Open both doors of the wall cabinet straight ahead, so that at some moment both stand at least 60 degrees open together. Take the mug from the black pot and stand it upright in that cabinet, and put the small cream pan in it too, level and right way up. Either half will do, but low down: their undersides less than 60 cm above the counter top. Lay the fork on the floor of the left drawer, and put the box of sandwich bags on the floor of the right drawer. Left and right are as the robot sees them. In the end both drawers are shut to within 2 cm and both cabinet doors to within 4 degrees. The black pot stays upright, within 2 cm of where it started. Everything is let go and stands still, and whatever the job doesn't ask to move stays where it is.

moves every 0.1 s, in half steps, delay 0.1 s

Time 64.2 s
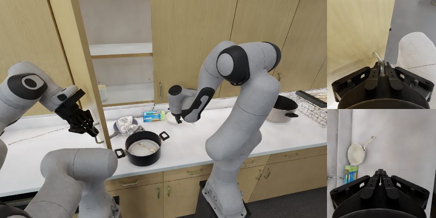C532 R523671481511590542522539411001e567539387 L429613381560580494492499400008e418589274

R515580499474524515499 L499496506
R516582499474526517499 L499496506
R516576499478524516499 L499496506
R524578503478526518499 L499496506
R528578504479528520499 L499496506
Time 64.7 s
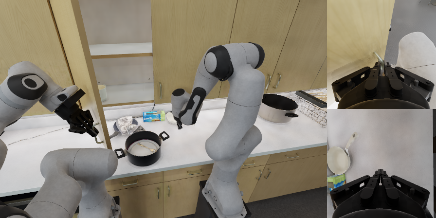C532 R527686481508596526505526403001e562543402 L429613381560580494492499400008e418589274

R525566505484526517499 L499496506
R531566507487528522540 L499496506
R535564509488534526540 L499496506
R523544505491526523540 L499496506
R532536513497528526540 L499496506
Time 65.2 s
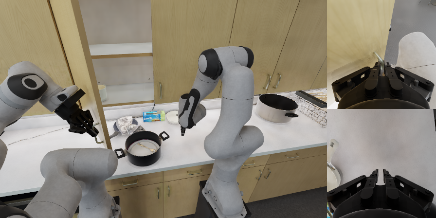C532 R534701483500599515485515402020e561549416 L429613381560580494492499400008e418589274

R534528522500532529529 L499496506
R540518535505534534518 L499496506
R548512545507536536506 L499496506
R547504559510536539500 L499496506
R544496571512536539500 L499496506
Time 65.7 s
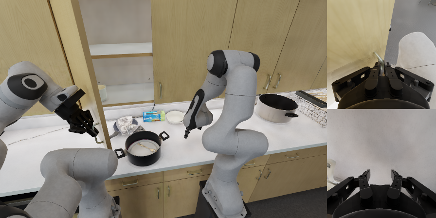C532 R542707489484597518463511408055e574555427 L429613381560580494492499400008e418589274

R538486580514534540500 L499496506
R531480584516532540500 L499496506
R514482560512520529500 L499496506
R512478560512518529500 L499496506
R508474559512518529500 L499496506
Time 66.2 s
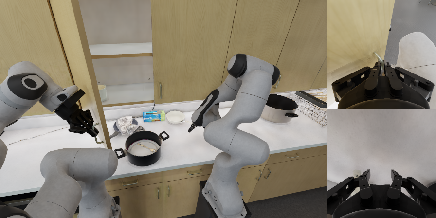C532 R552705504468590531441507420055e599564430 L429613381560580494492499400008e418589274

R505472552511514525500 L499496506
R508474551511514525500 L499496506
R507476544509514524500 L499496506
R502476539508512522500 L499496506
R499478533508512520500 L499496506
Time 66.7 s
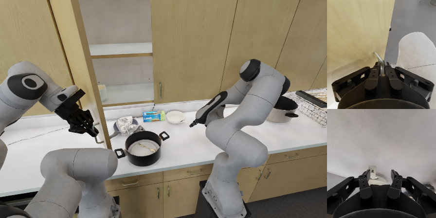C532 R556702515460582541432504427055e613572429 L429613381560580494492499400008e418589274

R493480523505508517500 L499496506
R491480514503506513500 L499496506
R490480510503504513500 L499496506
R492478511504504511500 L499496506
R494478509504504511500 L499496506
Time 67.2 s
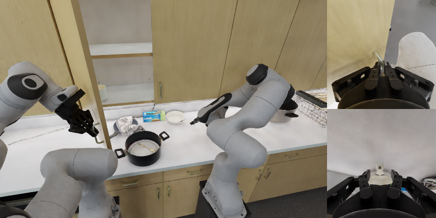C532 R558701520456577547428500431055e620579428 L429613381560580494492499400008e418589274

R494480509502504511500 L499496506
R494480509502504509500 L499496506
R489482504501502506500 L499496506
R486484497 L499496506
R485484495 L499496506
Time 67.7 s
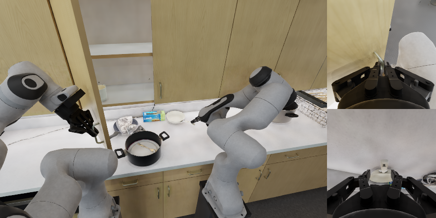C532 R559700523454574550425499433055e624581427 L429613381560580494492499400008e418589274

R483484492 L499496506
R486484491 L499496506
R486486491 L499496506
R488488489 L499496506
R492492488 L499496506
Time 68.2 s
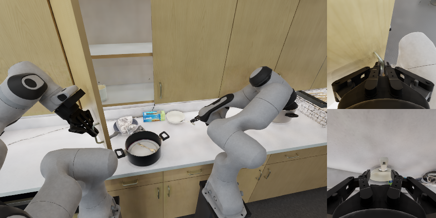C532 R558698524454573550425498434055e624581427 L429613381560580494492499400008e418589274

R495498487 L499496506
R499500487 L499496506
R502502490 L499496506
R503500495 L499496506
L499496506
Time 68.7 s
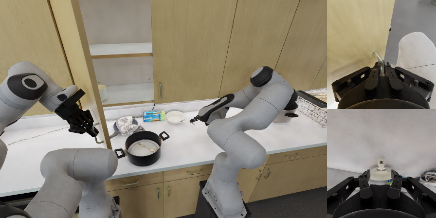C532 R557698522453573550426497433055e624581427 L429613381560580494492499400008e418589274

L499496506
L499496506
R490512508 L499496506
R481524514 L499496506
R472538525 L499496506
R468550534 L499496506
R468558546 L499496506
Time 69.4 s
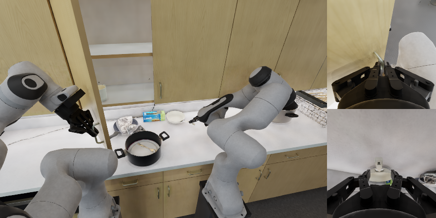C532 R555700522452574548427497432055e623582428 L429613381560580494492499400008e418589274

R468562555 L499496506
R470562555504506503500 L499496506
R473564551503506505500 L499496506
R483552541503506505500 L499496506
R491540533504508503500 L499496506
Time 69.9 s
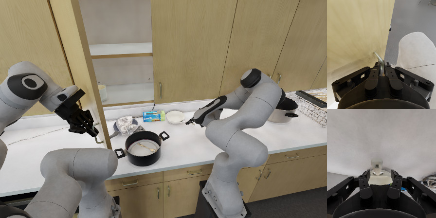C532 R549707527452574547428497431055e618587436 L429613381560580494492499400008e418589274

R499528526504506501500 L499496506
R502522521504506501500 L499496506
R502518519502506500460 L499496506
R500518518502504500460 L499496506
R499518516502504498460 L499496506
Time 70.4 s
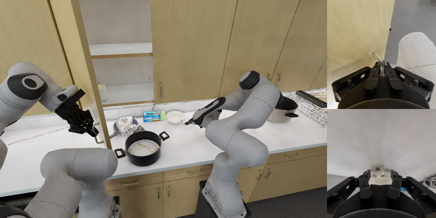C532 R549709529452573548427496432046e618590438 L429613381560580494492499400008e418589274

R498514512502502498461 L499496506
R496510507502500498475 L499496506
R498506502502498500483 L499496506
R502504498500498500483 L499496506
R505502497500498500483 L499496506
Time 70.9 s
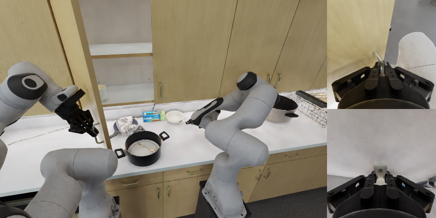C532 R548710531453573550425497433017e616592440 L429613381560580494492499400008e418589274

R505502495 L499496506
R503502495 L499496506
R503502495 L499496506
R503502495 L499496506
R505482487 L499496506
R506462479 L499496506
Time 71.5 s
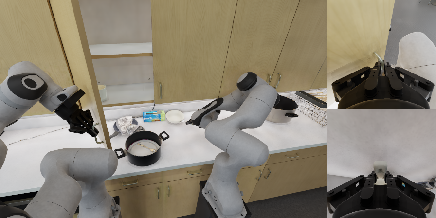C532 R548711531453573550426498433017e617592440 L429613381560580494492499400008e418589274

R506444471 L499496506
R504428464 L499496506
R499420445500494498490 L499496506
R495416425501490496490 L499496506
R487414407501484496490 L499496506
